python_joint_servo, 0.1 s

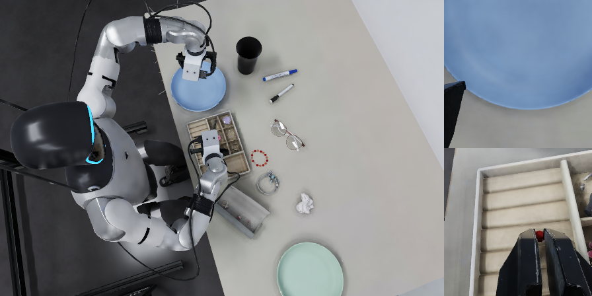R joints -46 -30 54 4 37 30 43, 255 62 35, -6 82 -57, 99 -2 -13, 5. L joints -94 77 -100 22 -16 -20 -81, 290 268 113, -1 1 -100, -91 41 1, 83. Camera 241 -213 913, 7 25 -97, 97 -26 0
right.servo_j([-0.809, -0.518, 0.941, 0.074, 0.638, 0.516, 0.743])
right.gripper.move(0.005)
left.servo_j([-1.642, 1.345, -1.750, 0.392, -0.273, -0.344, -1.417])
left.gripper.move(0.083)

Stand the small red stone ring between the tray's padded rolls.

right.servo_j([-0.810, -0.509, 0.930, 0.071, 0.640, 0.496, 0.743])
right.gripper.move(0.000)
